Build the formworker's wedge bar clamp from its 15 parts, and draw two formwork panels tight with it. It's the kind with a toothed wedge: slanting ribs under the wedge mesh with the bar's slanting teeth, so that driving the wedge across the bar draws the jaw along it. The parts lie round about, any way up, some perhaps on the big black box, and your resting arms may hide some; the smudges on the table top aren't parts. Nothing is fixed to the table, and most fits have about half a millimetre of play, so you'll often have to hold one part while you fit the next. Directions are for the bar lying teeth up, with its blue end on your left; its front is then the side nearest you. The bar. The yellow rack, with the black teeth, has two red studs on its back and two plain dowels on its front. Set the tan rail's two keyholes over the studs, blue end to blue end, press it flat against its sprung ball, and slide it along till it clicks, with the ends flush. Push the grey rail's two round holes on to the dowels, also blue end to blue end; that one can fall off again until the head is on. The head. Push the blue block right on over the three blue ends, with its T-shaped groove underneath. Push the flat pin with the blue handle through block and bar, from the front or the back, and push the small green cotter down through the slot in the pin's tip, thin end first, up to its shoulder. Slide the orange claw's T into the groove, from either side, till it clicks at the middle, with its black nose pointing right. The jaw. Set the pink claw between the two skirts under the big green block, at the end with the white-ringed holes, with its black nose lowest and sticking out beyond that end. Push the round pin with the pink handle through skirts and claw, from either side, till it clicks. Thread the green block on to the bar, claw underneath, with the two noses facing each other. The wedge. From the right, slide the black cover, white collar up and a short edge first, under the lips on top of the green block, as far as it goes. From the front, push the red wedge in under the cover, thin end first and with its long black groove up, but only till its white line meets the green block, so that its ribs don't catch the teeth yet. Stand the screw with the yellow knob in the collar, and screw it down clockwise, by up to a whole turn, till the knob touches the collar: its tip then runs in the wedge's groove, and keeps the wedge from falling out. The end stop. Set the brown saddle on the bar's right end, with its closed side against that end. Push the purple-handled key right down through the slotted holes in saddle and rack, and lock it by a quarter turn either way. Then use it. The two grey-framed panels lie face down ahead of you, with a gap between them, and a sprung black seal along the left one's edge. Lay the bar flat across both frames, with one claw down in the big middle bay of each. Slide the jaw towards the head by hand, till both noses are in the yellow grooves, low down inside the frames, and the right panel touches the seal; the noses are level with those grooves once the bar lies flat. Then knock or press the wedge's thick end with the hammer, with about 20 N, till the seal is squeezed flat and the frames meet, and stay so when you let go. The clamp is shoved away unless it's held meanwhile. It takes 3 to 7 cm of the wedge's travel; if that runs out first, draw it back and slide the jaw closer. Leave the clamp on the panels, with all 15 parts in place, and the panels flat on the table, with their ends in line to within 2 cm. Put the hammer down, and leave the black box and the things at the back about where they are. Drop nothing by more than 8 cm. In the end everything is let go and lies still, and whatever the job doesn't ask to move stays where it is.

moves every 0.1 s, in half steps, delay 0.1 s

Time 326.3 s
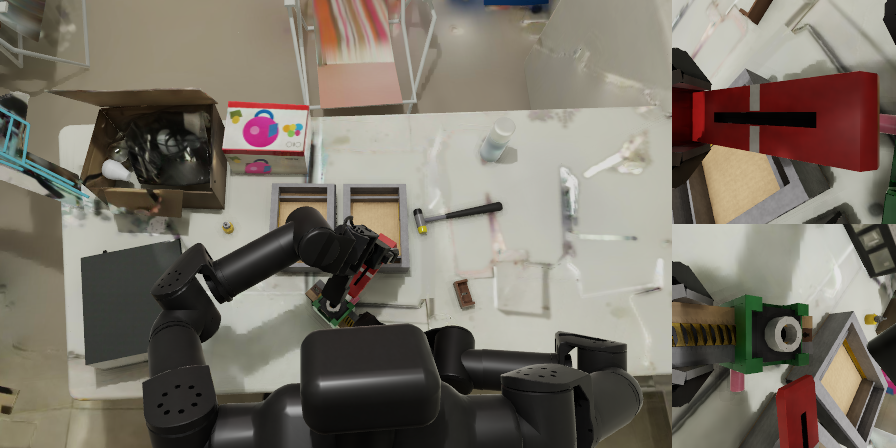C571 R505816295449570550571500571050e610741259 L526801339541586531424514563046e433737292

L512524500514514512490
L504522497506506506490
L500520500503502504490
L499520497
L499516497502502501490
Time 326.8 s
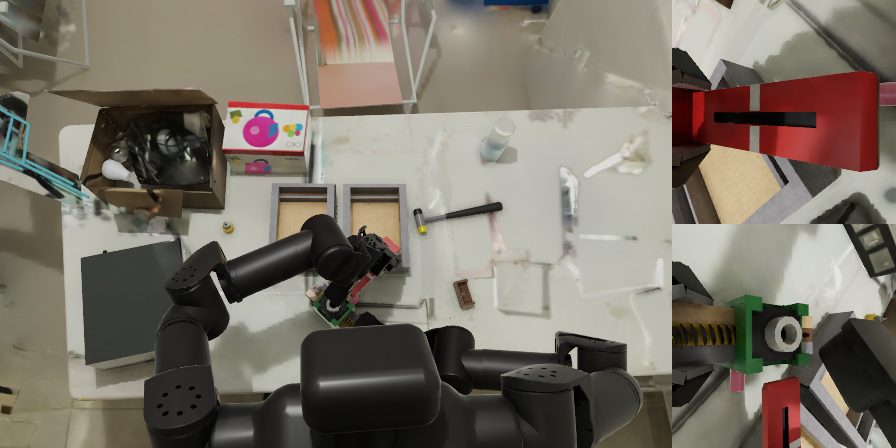C571 R505816295449570550571500571050e610741259 L527807339537586535429502570046e437737293

L499516497
L499516497503502504490
L499516497
L499514497
L498508499
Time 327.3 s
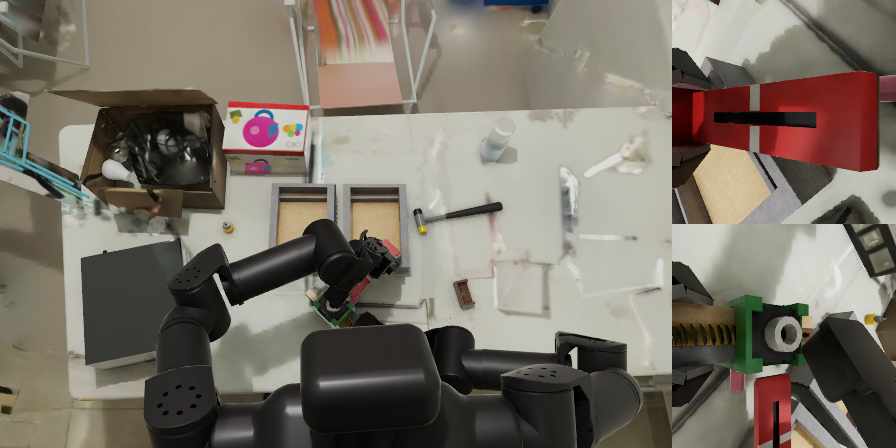C571 R505816295449570550571500571050e610741259 L527811338536586536430500571046e437738292

L500504500
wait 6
L496500500
L491500500502498501490
L491498500
L495498497
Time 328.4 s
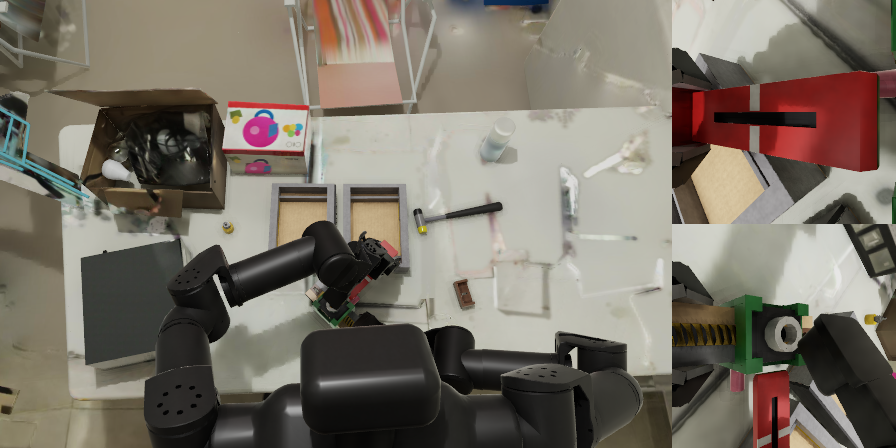C571 R505816295449570550571500571050e610741259 L526812338535586537429499571046e437738292

L496498498
L496500498
L496498498
hold
L496498495
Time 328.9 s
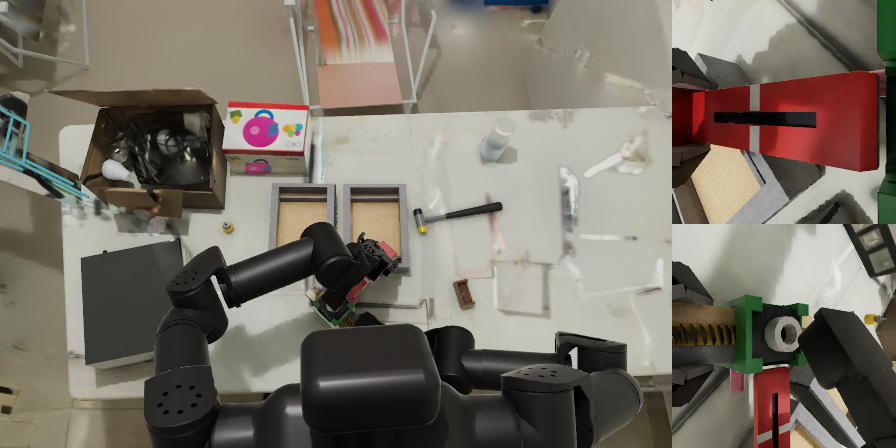C571 R505816295449570550571500571050e610741259 L526812338535586537429498571046e436738291

L492500493
L492500493
L492500493
L494500494
L496502495
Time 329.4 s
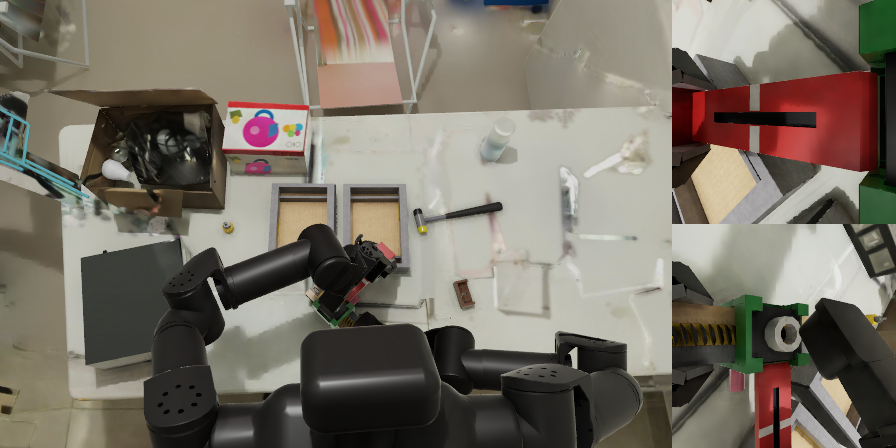C571 R505816295449570550571500571050e610741259 L525811337535586537429498571046e434739291

L497502496
L497502496
L497502496
L497502496
hold
L491502491499500502507
L486502483
L483500482
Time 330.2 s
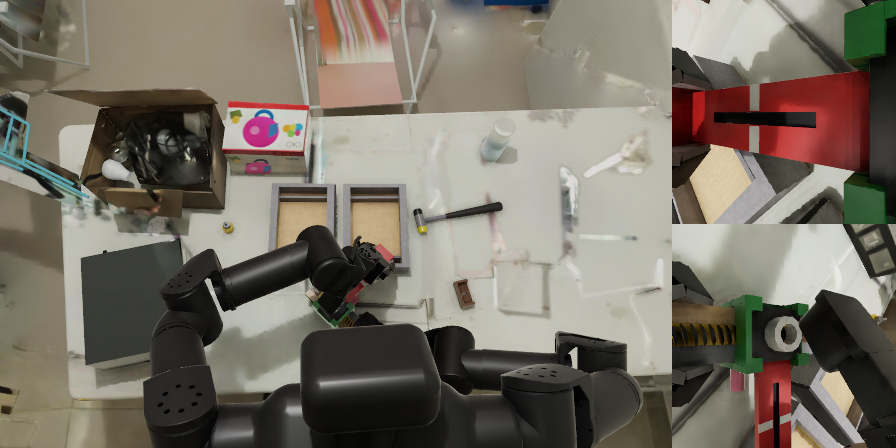C571 R505816295449570550571500571050e610741259 L523812335535586537429498570046e433739290

L484498484
L484498487
L486498488
L487498491
L490496493
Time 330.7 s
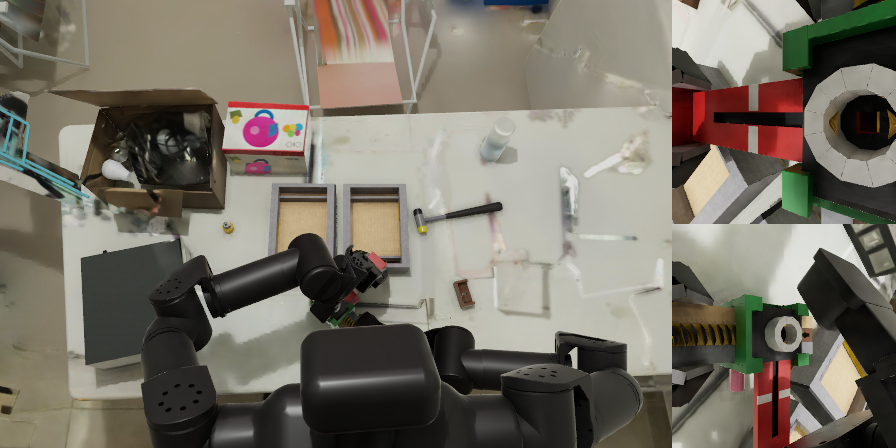C571 R505816295449570550571500571050e610741259 L519812331535586537429498571046e428740287

L492496493
L492496493
L491496495
L491498495
L491498495
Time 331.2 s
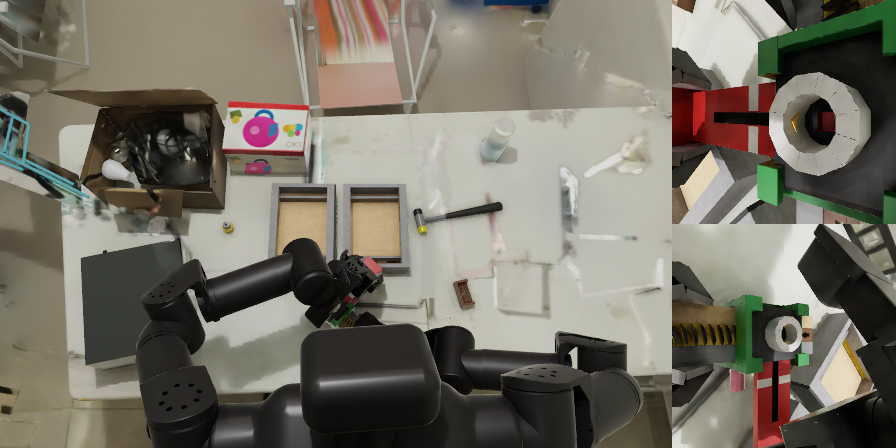C571 R505816295449570550571500571050e610741259 L516812328535586537429498571046e425740286

L492498493
L495498497
L495498497
L491498495
L495498497
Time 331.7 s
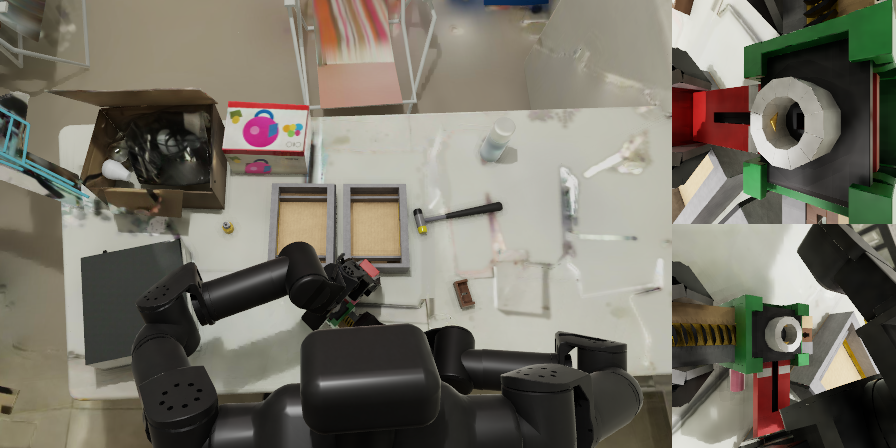C571 R505816295449570550571500571050e610741259 L515812326535586537429498571046e423740284

hold
hold
hold
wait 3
R500500500500500500515 L499498502501500498515
R500500500500500500515 L499498502501500498515
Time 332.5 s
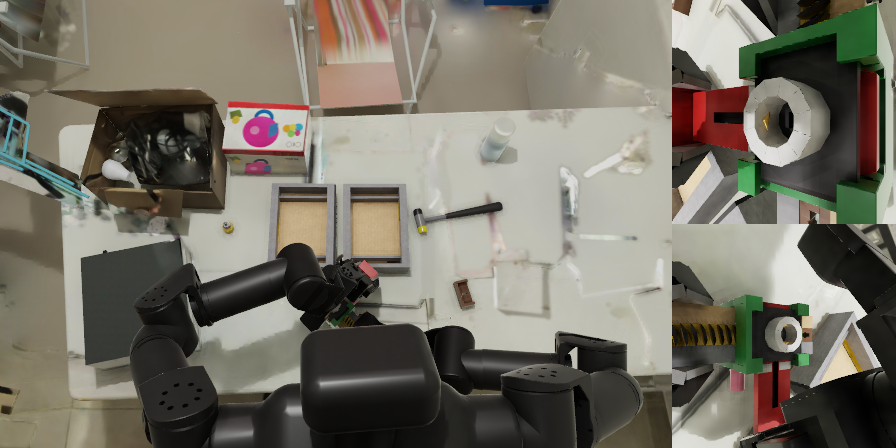C571 R505816295449570550571500571050e610741259 L514812326535586537429498571048e423740284

R500500500500500500513 L499500502500500500511
R504506497
R504506497
R502504496
R502504496
R518480480 L484464487
R533458464 L469428474
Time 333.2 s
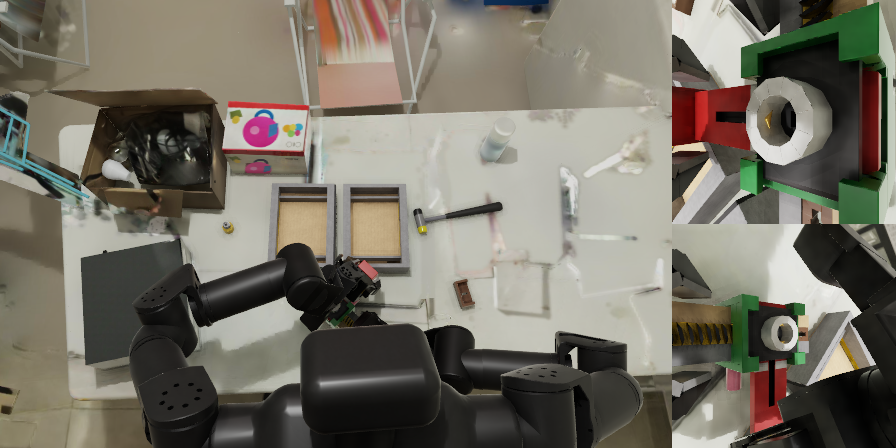C571 R505815296449569551571500571063e611740259 L514810325535586537429499570060e422740284

R539454457 L458440507502488496500
R536458458 L455468541503476495500
R527470467 L461486538501478498500
R513490480 L462492536501478498500
R503500490 L455494546502474496500
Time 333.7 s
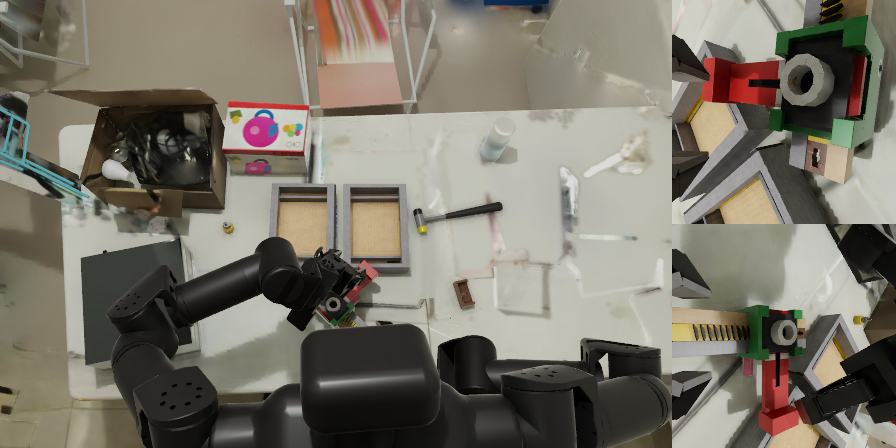C571 R513804289449569551571500571063e619732256 L504800330531585542420499560060e414737281

R501504494 L451496544501476498500
R501504494 L450498541501476498482
R503504495 L445500543499472497482
R503504495 L445502538498474499488
R501504494 L442502535500476500500
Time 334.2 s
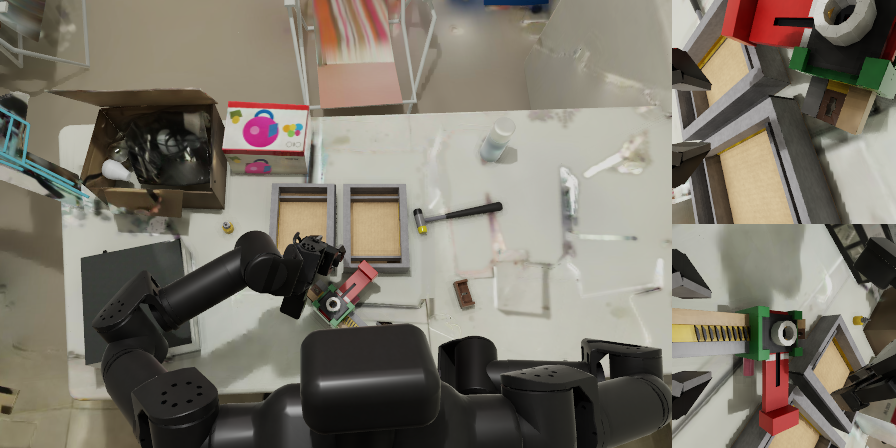C571 R513804288449569551571500571063e620732256 L491799341523584549409501541044e409736278

R501504494 L438502535500474500500
R503504495 L437502532498474499500
R503504495 L436502529498474499500
R501504494 L433502527500474500500
R501504494 L434502525500474500500
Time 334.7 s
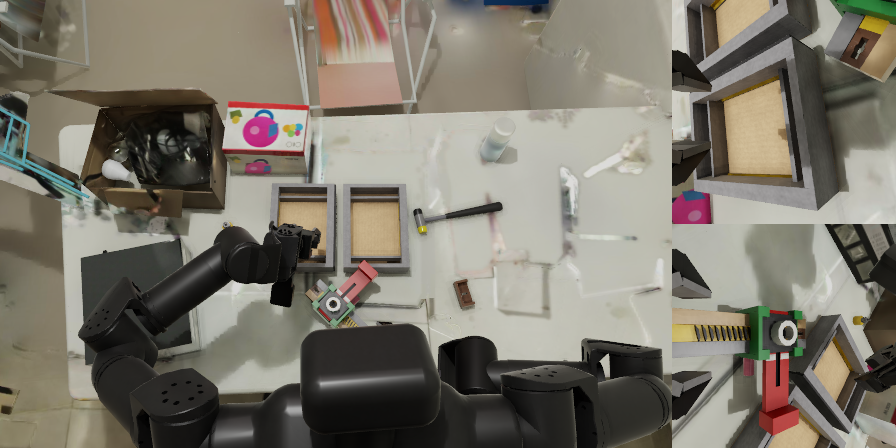C571 R513804288449569551571500571063e620732256 L476799350512584552402502519043e405735275

R501504494 L432502520498474499500
R501504494 L427502517498474499500
R501504494 L425504516499474502500
R503504495 L427508513499476502500
R502502496 L427512508497476501500
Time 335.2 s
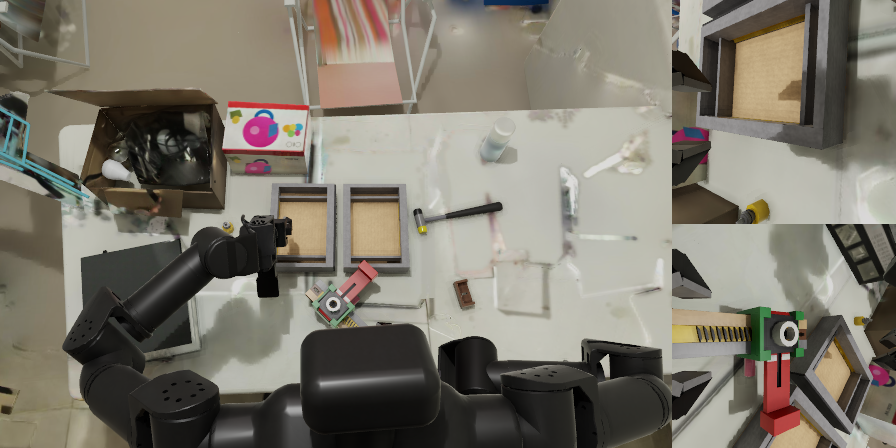C571 R513804288449570551571500571063e620732255 L459799355500585553400502496043e400733271

L427514508497476501500
L432522504497476501500
L432532499497478501500
L437536498497480501500
L458524498499486502500
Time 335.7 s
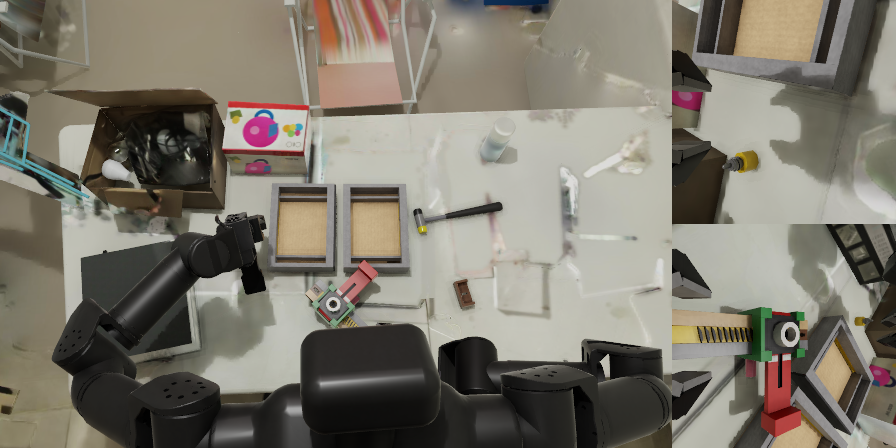C571 R513804288449570550571500571063e620732255 L443804357490586550403502478043e397732267

L467520498499490502500
L467522498497490501500
L467522498499490502500
L476516498500492500500
L479514497500494500500
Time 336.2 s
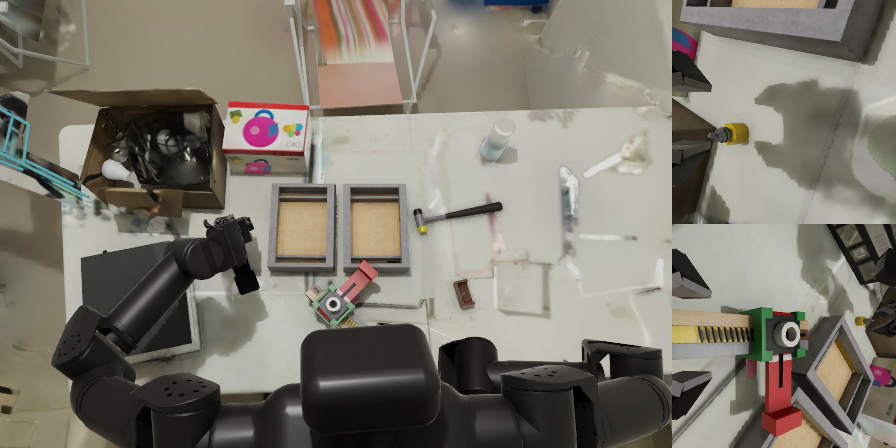C571 R513805288449570550571500571063e620732255 L433810356484586548406500467043e397733265

L480512498500494500500
L485510499
L487508500499496502500
L486508501
L487508500500496500500
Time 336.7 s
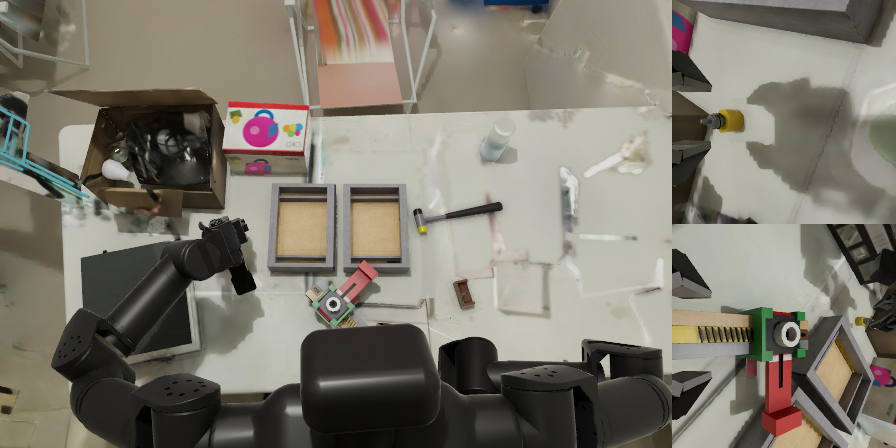C571 R513805288449570550571500571063e620732255 L429812356481586547407500463043e397733264

L491506500
L494504499
L496502500
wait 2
L493526512500496500500
L488550526
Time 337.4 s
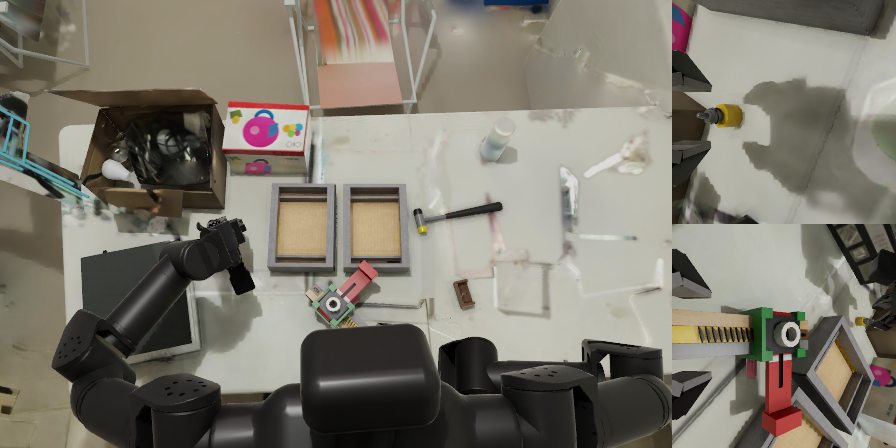C571 R513805288449570550571500571063e620732255 L428813356481587546408500462043e397733264

L492556527
L488550526
L492528514
L498508504499500502460
L502500501500500500460
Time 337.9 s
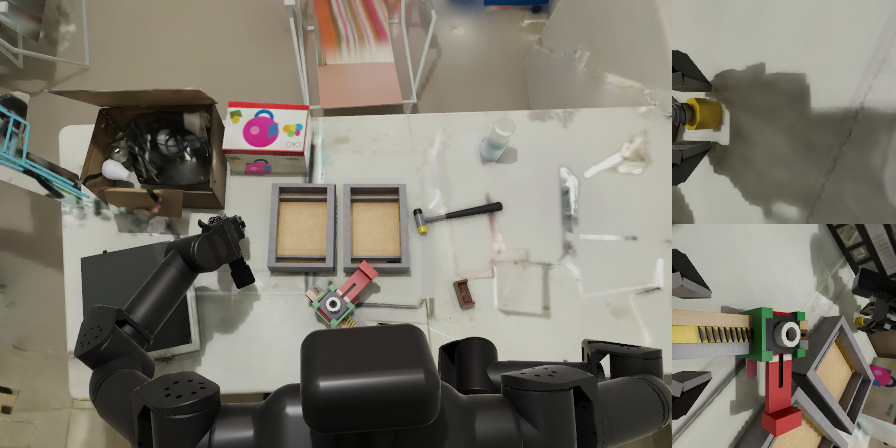C571 R513805288449570550571500571063e620732255 L425824362480587546408500460043e404737269

L503502499500500500469
L501502498500500500475
L501502498500500500475
L501502498500500500475
L501456498
L501412498
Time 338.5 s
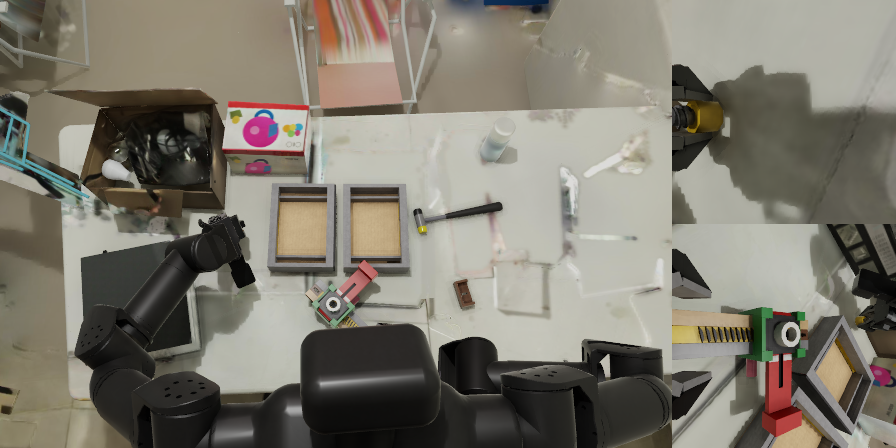C571 R513805288449570550571500571063e620732255 L426824362480586546408500460026e404737269

L501430507
L501476507
hold
hold
hold
R505494521511488497477 L516484495496494486490
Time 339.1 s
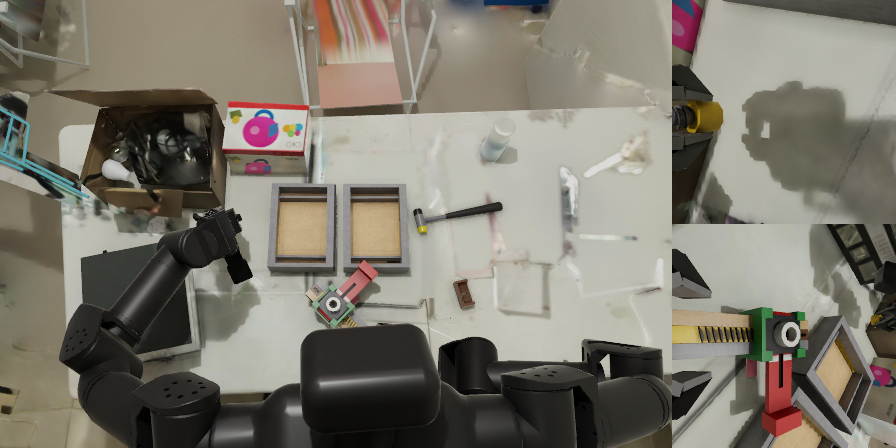C571 R513805288449570550571500571063e620732255 L426813362480586546409500460026e399734268

R510488540522478494477 L530468491490486472490
R515482556527476492484 L532458495490482467490
R516482554526476494500 L532458495492480468490
R516482554528476495500 L534462491492480468490
R516484554526476494500 L534464491490482467490
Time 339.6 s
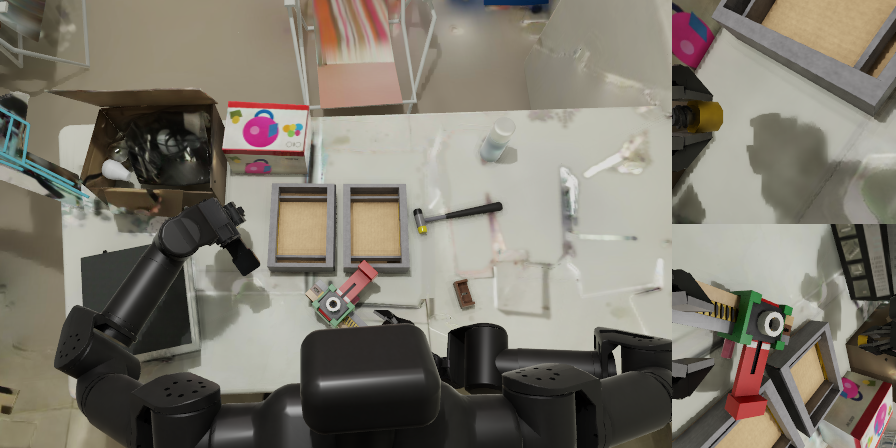C571 R516801297442563552555483582041e623726259 L434806359497593537417519447026e398734267

R516484554526476494500 L537468491489482469490
R515482556528476495500 L541470492488480471490
R516484554527476492500 L550476488487482470490
R516482554527476492500 L552480487485482469490
R516482554528476495500 L555486487484482471490
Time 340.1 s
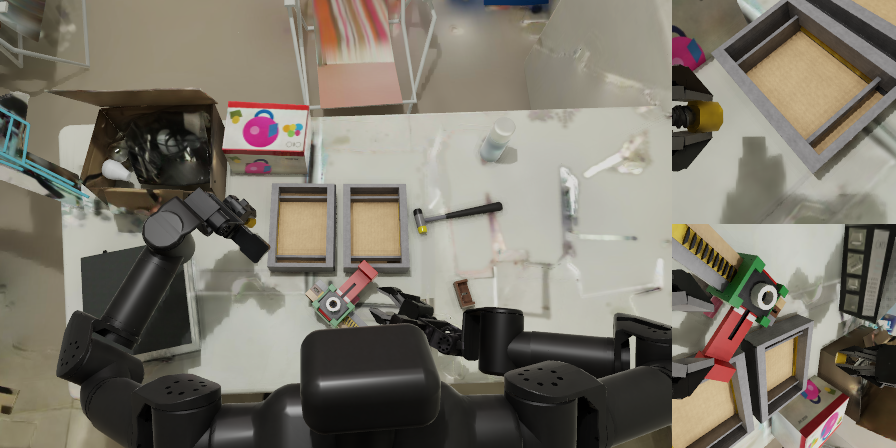C571 R519798308434555551535462586041e625721262 L444799357517594528434532432026e399735266

R518484555528476495500 L558490486483482473490
R518484555526476494500 L563494484481482472490
R518482555526476494500 L566496483480482471490
R517482557526476494500e498496508 L567498482479482472490
R516482559529476493500e497500510 L564500483478482474490
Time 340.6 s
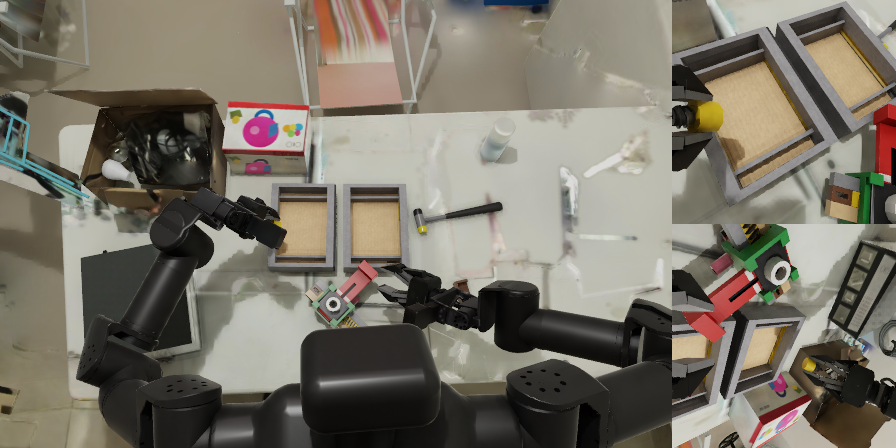C571 R522793321424546545510439579041e626717265 L461797352540591516458533416026e406741265

R515482556528478495500 L567498482476484473490
R513482552526476494500 L566498483475484475490
R490494556521482495500 L564500483474484477490
R467508557515488497500 L565498481472486476490
R469504531509492500500 L564498483471486478490
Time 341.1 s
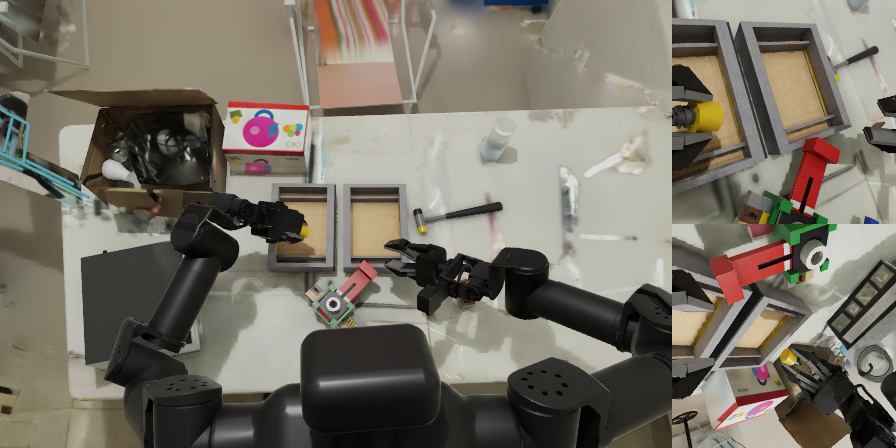C571 R525791333418542539493425566041e624717269 L476796348556583504476522405026e414747265

R490496515 L563498484470486479490
R499496506 L563498484470486479490
R497496505 L561500483470488479490
R497496505 L557500483468490480490
R496496503 L552498485467490482490
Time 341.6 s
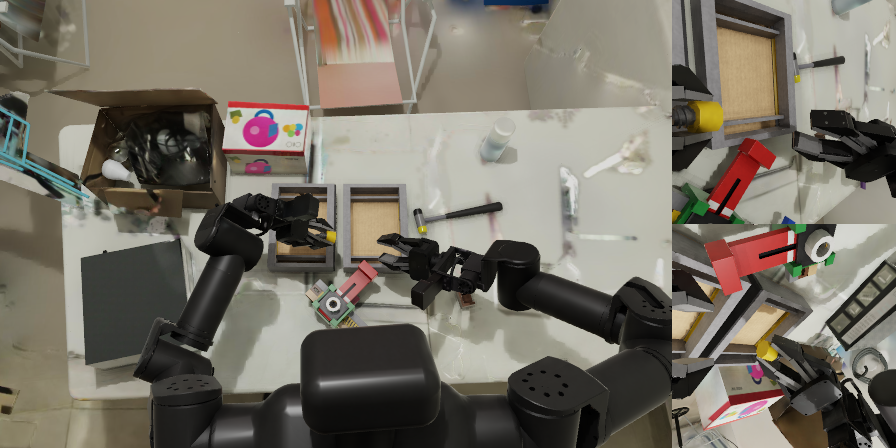C571 R521792336417541538491423563041e621720273 L492796343571569492490498401026e425752267

R497496501 L547496489467490482490
R497496501 L546496491467490482490
R498496504 L541496492466492484490e518492526
R498498504 L539494491466494484490e512488529
L518500496481498494490
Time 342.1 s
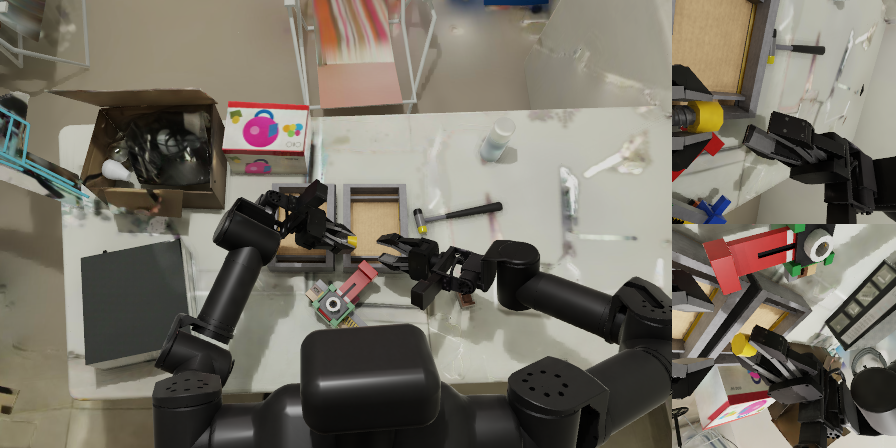C571 R521792336417540538491423563041e621720273 L506795339584549478495465406026e435753271

L518500496483498493490
L523498495478498490490
L523498495478498490490
L512496500488498493490e493488517
L509496500489498494490e486488517
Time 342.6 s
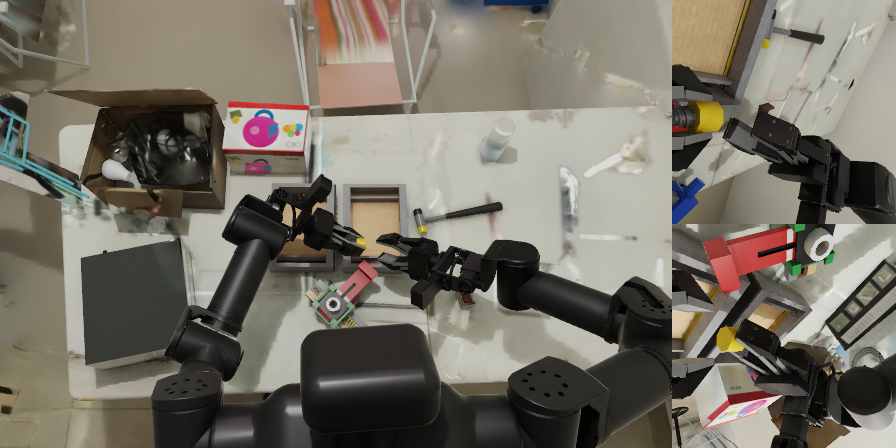C571 R521792336417540538491423563041e621720273 L511796338587540471494450413026e438752274

L506502497488500498490
L514500496486498497490
L515498497487498495490
L514498496488498493490
L510498499491498495490e497490514
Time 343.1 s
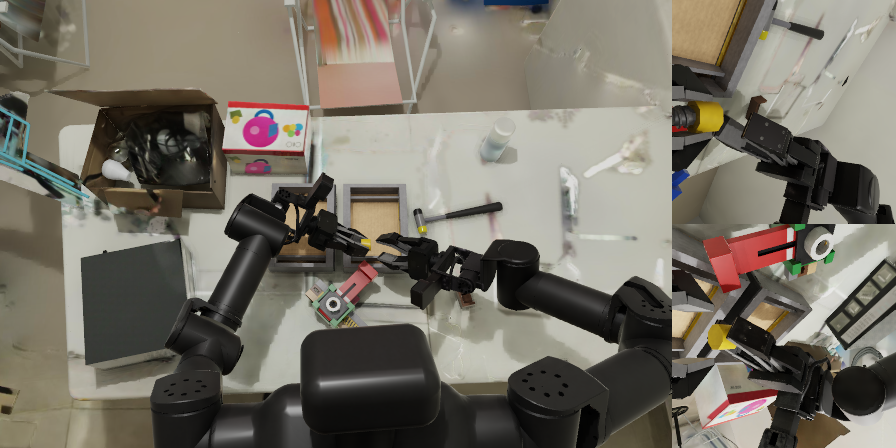C571 R521792336417540538491422562041e621720273 L514795337589532469493442419026e439750277

L504498500e492490511
hold
hold
hold
R491504504
R484506509
